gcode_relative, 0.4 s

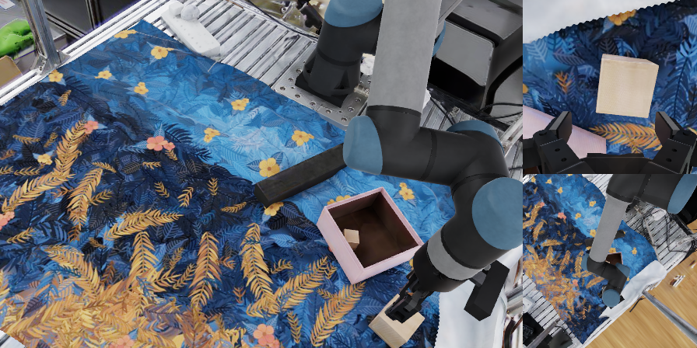R 500 361 93, 2 -5 -100, 99 -13 3, 77. Camera 913 215 776, -57 -22 -79, -51 85 13

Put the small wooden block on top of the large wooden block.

G91 G1 X-55.5 Y-67.2 Z12.9 A-8.9 B0.5 C20.0 S77.5
